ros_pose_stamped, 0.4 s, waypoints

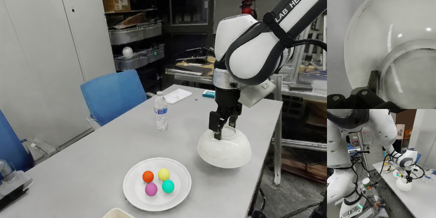R 506 -132 151, 0 -2 -100, 26 97 -1, 80. Camera 361 412 519, 51 -73 -45, -84 -55 -7
pose: {position: {x: 0.5062, y: -0.1323, z: 0.1507}, orientation: {x: 0.131, y: 0.991, z: -0.008, w: 0.002}}
gripper: {position: 0.0801}

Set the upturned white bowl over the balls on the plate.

pose: {position: {x: 0.6190, y: 0.0023, z: 0.1728}, orientation: {x: 0.134, y: 0.991, z: 0.000, w: 0.000}}
gripper: {position: 0.0397}
